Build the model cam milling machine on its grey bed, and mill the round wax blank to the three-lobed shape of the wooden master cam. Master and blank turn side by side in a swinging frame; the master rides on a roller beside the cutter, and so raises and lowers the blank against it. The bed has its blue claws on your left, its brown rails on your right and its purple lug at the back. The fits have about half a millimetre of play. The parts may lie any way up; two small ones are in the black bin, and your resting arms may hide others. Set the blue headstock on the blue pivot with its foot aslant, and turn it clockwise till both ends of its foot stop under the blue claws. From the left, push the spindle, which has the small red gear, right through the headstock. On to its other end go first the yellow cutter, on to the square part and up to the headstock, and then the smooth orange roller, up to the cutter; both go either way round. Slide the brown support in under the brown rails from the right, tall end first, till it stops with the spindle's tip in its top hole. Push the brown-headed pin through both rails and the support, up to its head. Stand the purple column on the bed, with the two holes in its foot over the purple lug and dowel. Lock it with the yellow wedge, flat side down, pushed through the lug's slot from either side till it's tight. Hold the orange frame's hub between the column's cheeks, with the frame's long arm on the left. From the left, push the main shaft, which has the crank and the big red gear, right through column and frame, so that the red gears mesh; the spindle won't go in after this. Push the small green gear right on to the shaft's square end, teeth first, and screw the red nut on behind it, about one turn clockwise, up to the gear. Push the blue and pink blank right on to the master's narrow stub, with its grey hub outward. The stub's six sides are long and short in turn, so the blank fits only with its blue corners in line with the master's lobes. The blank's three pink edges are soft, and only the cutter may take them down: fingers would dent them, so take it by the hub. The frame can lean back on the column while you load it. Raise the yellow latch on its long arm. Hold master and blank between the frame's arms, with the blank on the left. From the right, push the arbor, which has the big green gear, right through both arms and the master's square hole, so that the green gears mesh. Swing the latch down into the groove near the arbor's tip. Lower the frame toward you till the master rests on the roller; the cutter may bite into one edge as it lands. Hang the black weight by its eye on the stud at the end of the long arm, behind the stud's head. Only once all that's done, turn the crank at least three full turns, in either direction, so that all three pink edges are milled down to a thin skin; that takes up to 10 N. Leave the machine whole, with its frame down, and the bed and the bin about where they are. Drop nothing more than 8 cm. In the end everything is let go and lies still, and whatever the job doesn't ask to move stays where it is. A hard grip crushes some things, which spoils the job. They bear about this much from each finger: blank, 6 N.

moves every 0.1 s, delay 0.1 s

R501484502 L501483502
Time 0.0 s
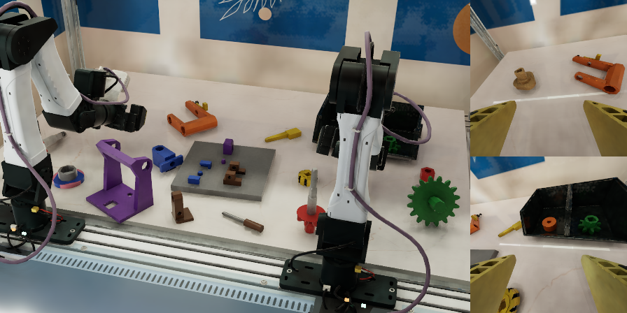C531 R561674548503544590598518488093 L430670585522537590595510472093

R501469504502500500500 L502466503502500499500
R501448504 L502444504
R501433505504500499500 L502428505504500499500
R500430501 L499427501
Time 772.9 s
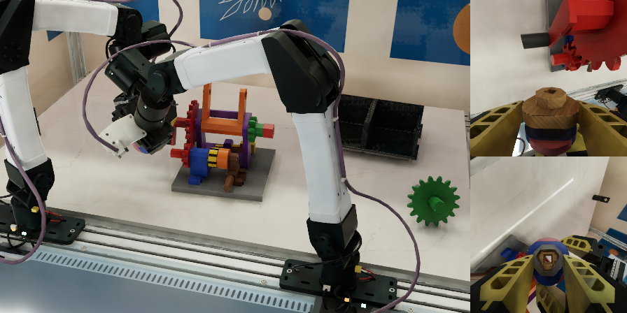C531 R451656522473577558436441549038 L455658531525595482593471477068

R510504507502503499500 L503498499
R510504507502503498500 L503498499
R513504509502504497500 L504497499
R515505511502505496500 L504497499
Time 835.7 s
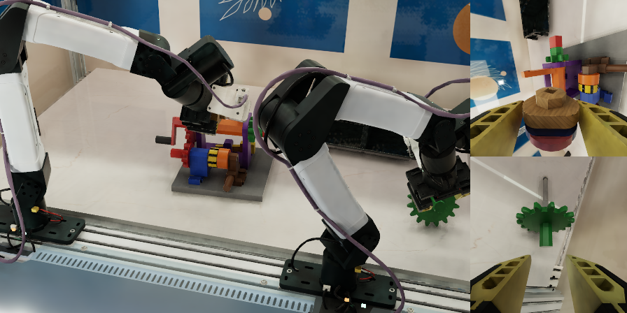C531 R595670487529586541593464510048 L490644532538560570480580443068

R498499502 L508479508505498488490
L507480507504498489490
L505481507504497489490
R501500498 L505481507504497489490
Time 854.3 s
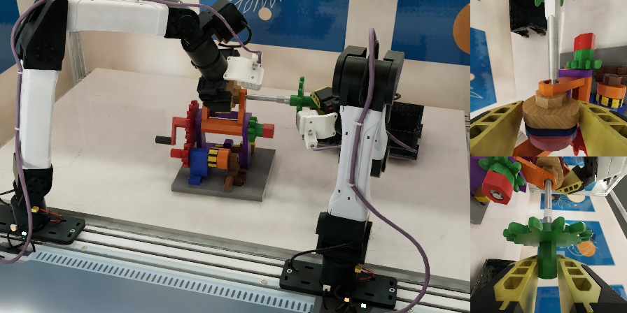C531 R538644546443495582498400492022 L497645551536580549485556419068

R499500502
hold
R500499502
R499499501
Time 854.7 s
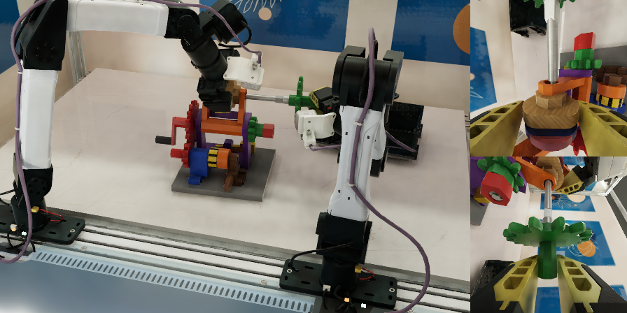C531 R537644546443495582499400493022 L497645551536580549485557419068

hold
R499499501
hold
hold
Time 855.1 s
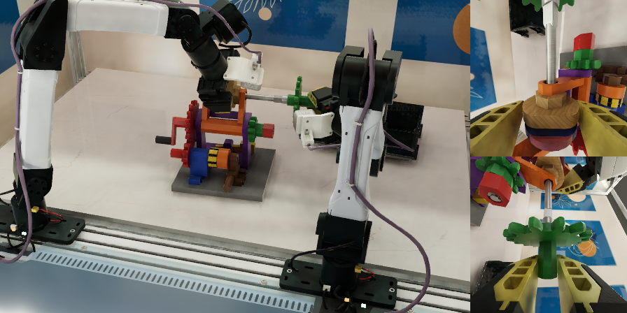C531 R537645547443495582499400493022 L497645551536580549485556419068

hold
hold
hold
hold
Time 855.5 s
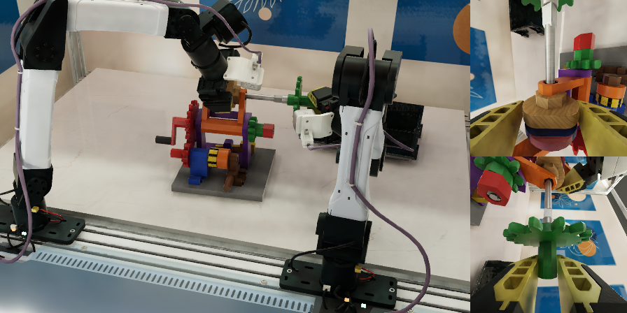C531 R537644547444495583498400493022 L497645551536580549485556419068

hold
hold
hold
hold
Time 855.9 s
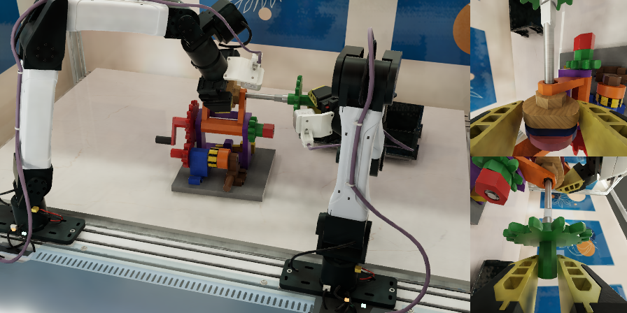C531 R537644547444495583498400492022 L497645551536580549485556419068

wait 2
R499501500
hold
R498500500
R498500500
R497500500
R498500500
R498501501
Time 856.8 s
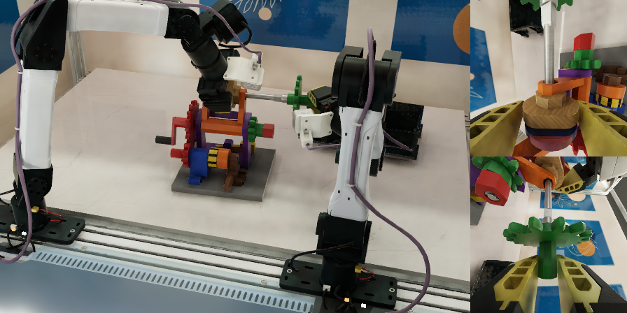C531 R536644547444494583498400492022 L497645551536580549485556419068

R498501501
R498501501
R496501501
R495500501
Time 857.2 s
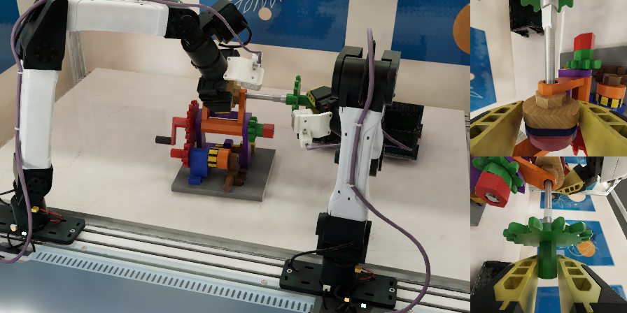C531 R536644547444495583498400492022 L497645551536580549485556419068

R493500501
R493500501500499500490
R492500501
R492500501
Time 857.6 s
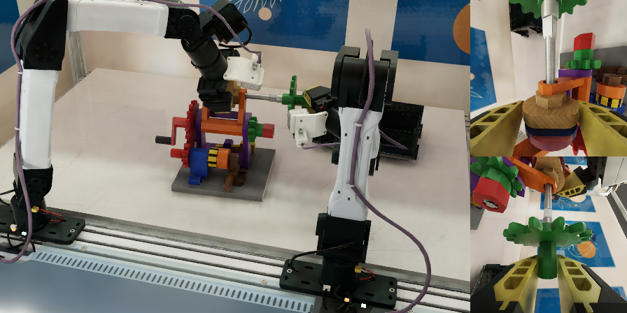C531 R534644547444495583498400492022 L497645551536580549485556419068

R490500501
R490500500500498500490
R493500500
R492500500
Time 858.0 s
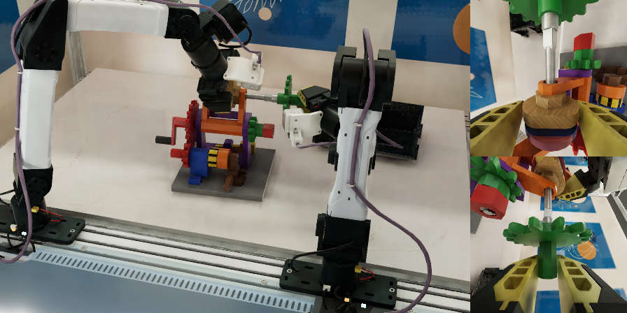C531 R531644548444495582498400492022 L497645551536580549485556419068

R491500500
R490500500
R490499500
R490499500
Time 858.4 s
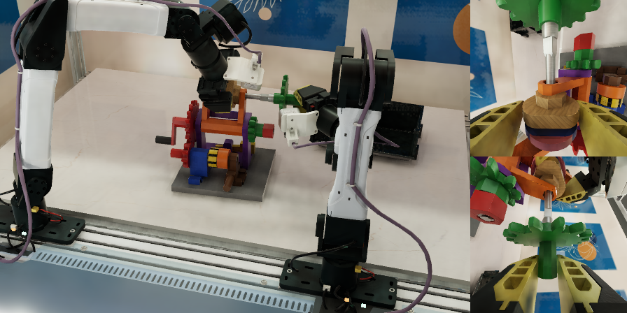C531 R529644548444495582498400492022 L497645551536580549485556419068

R490499500
R490499500
R489499500
R490499500
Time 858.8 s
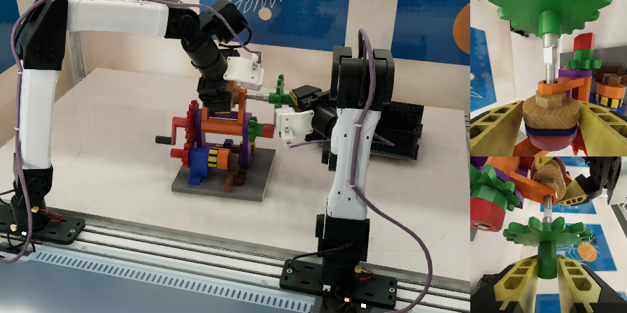C531 R527644549444495583498400493022 L497645551536580549485556419068

R490499501
R489500501
R489499501
R489499501
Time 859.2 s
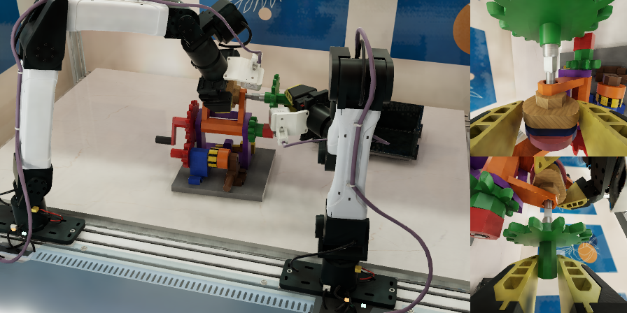C531 R524644549444495583498400493022 L497645551536580549485556419068

R489499501
R489499501
R489499502
R488499502
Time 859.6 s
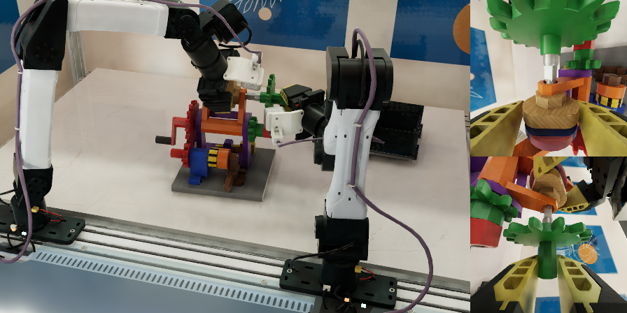C531 R522644550444495583498400493022 L497645551536580549485556419068

R488499502
R487499502
R486499502501497499490
R500500500500500500490 L502499499
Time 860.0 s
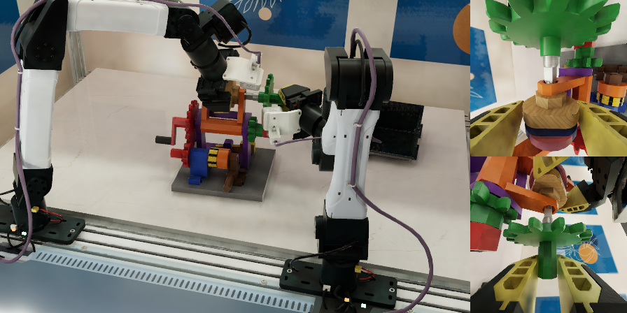C531 R521644550445495584498400493022 L496645551535580549484556419068

R500500500 L502499499
L502499499
L502500499
L502500499
L502500499
L502500499
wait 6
R502499501
R504499502501500499490
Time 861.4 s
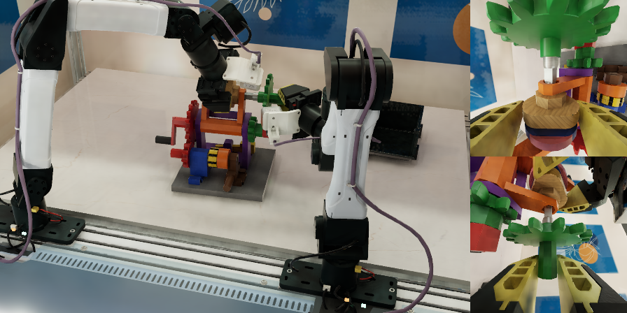C531 R521644550446495584498400493022 L496645551535580549485557419068

R505498501
R505499500
R503499500
R502499501
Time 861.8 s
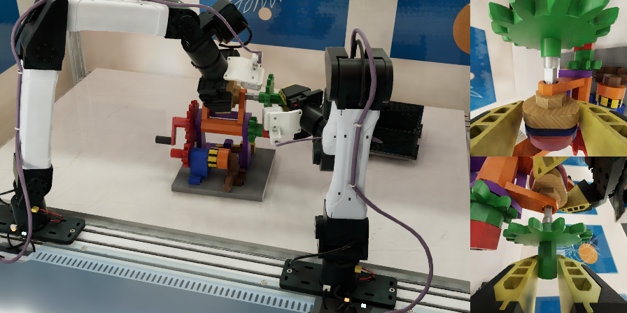C531 R522644550445495583498400493022 L497645551536580549486556419068

R501499501
hold
R500499501
hold
R500499501
R500499501
R500499501
R500499502
R500499502
R500499501
R500499501
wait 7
R498499500500499500490
R495500499499497500490
R495500499
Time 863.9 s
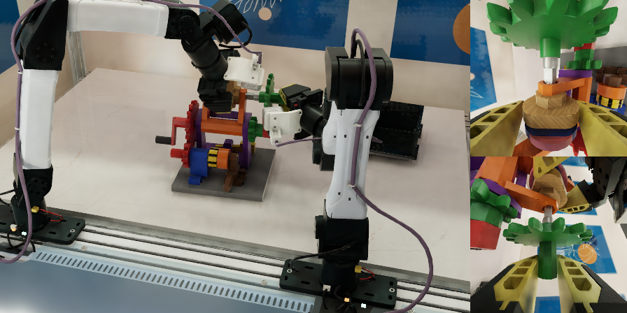C531 R522644550445495583497400492022 L497645551536579549485557419068

R494500499
R494500499
R494501499
R495501498
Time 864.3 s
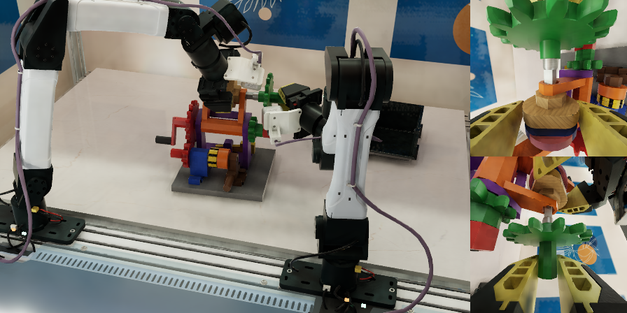C531 R521644550445495583497400492022 L497645551536579549485557419068

R495501498
R494501498
R493501498
R493501499
R493501499
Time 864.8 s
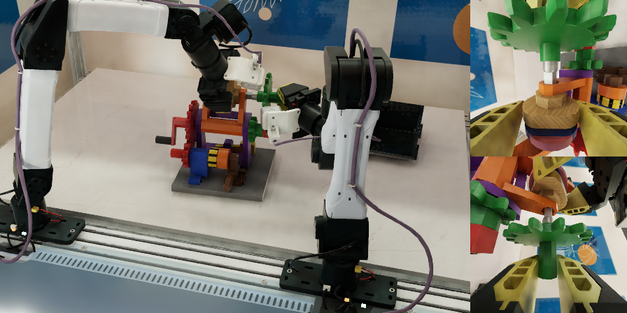C531 R520644550445495583497400492022 L497645551536579549485557419068

R492501499
R491501499
R491500500
R491501500
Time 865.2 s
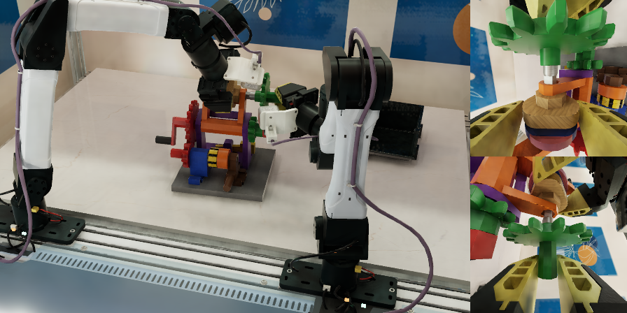C531 R519644551445495583497400492022 L497645551536579549485557419068

R491500500
R491500500
R493500499
R494500499
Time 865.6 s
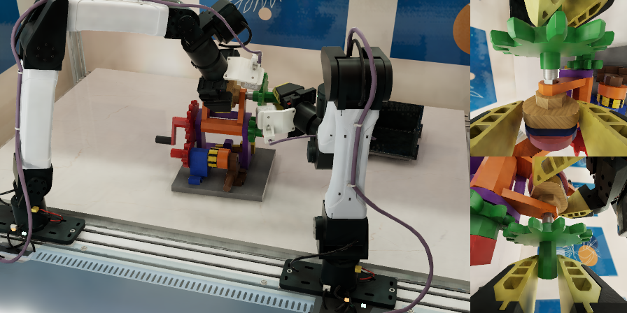C531 R518644551445495583497400493022 L497645551536579549485557419068

R495500499
R495500499
R496500499
R496500499
R496500498
R497500498
R497500498
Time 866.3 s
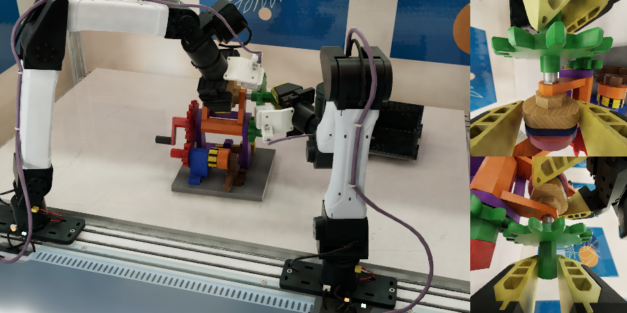C531 R517644551445496583497400493022 L497645551536579549485557419068

R498500498
R498500498
R499500498
R499500498
R499500498
R499500498
R499500498
R499500498
R499500498
R499500498
R499500498
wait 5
L500500500500500500514
L500500500500500500512
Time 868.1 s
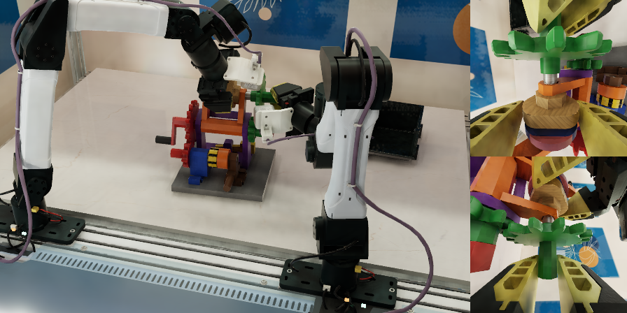C531 R517644551445496583497400493022 L497645551536580549485557419068

L500500500500500500510
R502502501 L498501500
R502502501 L497502500
R502502501 L497502500
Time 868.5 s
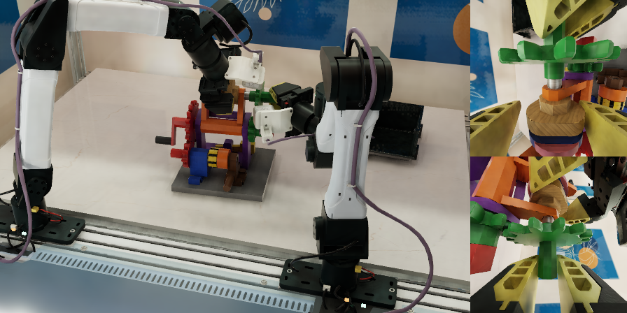C531 R516644550443495582498400493022 L498644551537579549486557419079

R501502501 L497502500
R501502501 L497502500
R502502501 L497502500
R501501501 L497502500
R501502501 L497502499
R501502501 L497502499
R501501501 L497502499
R501501502 L498502499
R501501502 L498501499
R501501502
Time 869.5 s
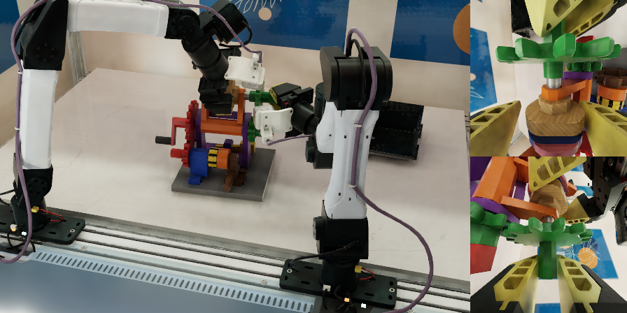C531 R516644550443495582498400492022 L497645551536579549486557419079

R501501502
R501501502
R501501502
R501501502
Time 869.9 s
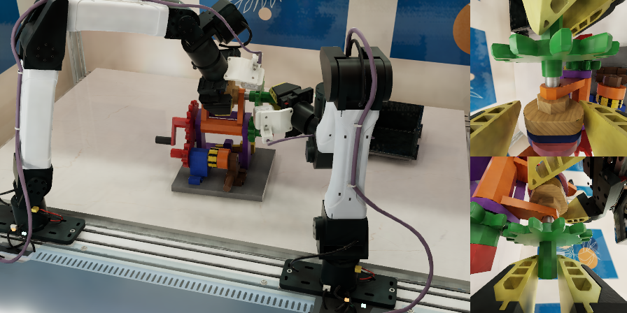C531 R516644550443495582498400492022 L497645551536580549485557419079

R501501502
R501501502
R501501502
R501501502
R501501501
R501501501
R501501501
R498501502
R495501502
R492501502
R493500501
R493500501
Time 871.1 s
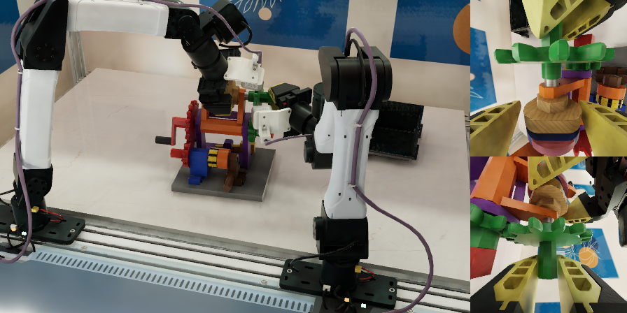C531 R516644551444495583498400493022 L497645551536579549485557419079

R493500501
R493500501
R493499501
R492500500500497500490
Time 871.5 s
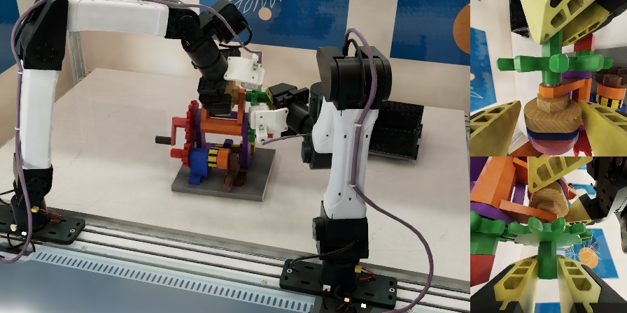C531 R515644551445495583498400493022 L497645551536579549485557419079

R491500498500496500490
R489500497500495500490
R488499496500494499490
R488499496500494499490
R489500496500494499490
R492500497500496500490
R495500499500497500490
R497500500500499500490
R498500500
R498500500
R498499500
R498500500
R498500500
R497500500
R498500500
R498499500
R498500500
R498499500
R498499500
R498499499
R498499499
R498499500
R498499500
R498499499
R498499499
R498500499
R498499499
R498499499
R498499499
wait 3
L495481491501500497500
L491463481501500494500
L494453482500499496500
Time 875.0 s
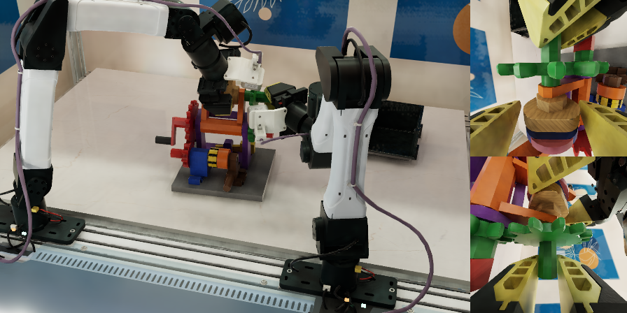C531 R514644551445495583498400493022 L497644549536580548484556419079

L498445486499498498500
L499439494
L495446497498497504500
L485461498495499509500
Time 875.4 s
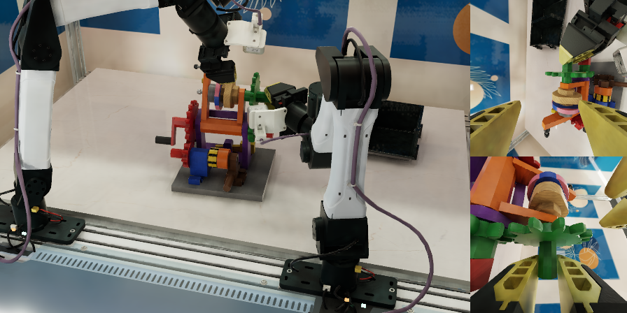C531 R514644551445495583498400493022 L500617547545573551490560421079

L476468497493501512500
L469498501488506515500
L468524507483512516500
L471548512480516516500
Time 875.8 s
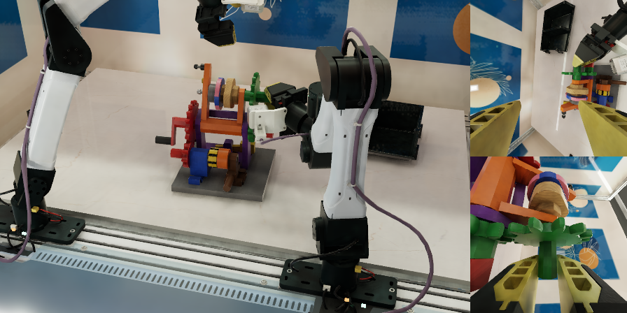C531 R514644551445495583498400493022 L495606549544577546486556419079

L482549513479520511500
L490542511480523504500
L493533509481524498500
L492528508482524493500
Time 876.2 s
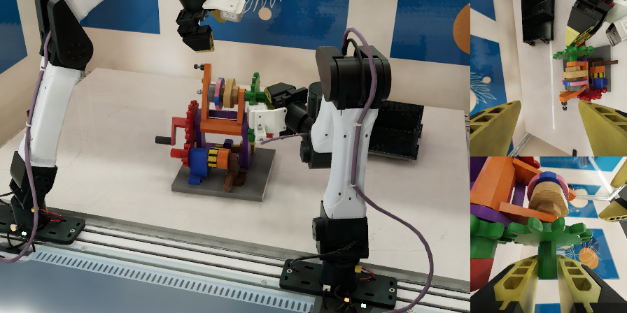C531 R514644551445495583498400493022 L487615558544586526471541414079

L492524508482524490500
L492517508484523485500
L492510509487522482500
L491508508488521480500
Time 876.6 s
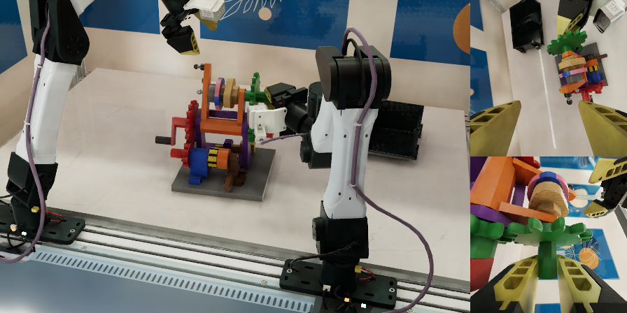C531 R514644551445495583498400493022 L481620564555584506460532414079

L491503508490520477500
L490501506495518475500
L490502503498516475500
L496513497500512481500
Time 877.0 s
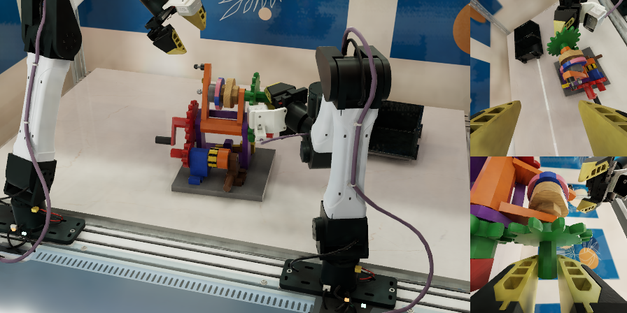C531 R514644551445495583498400493022 L474624569568573492456532416079

L502511493503509485500
L505510491504506488500
L506510494503505491500
L505505495502503492500
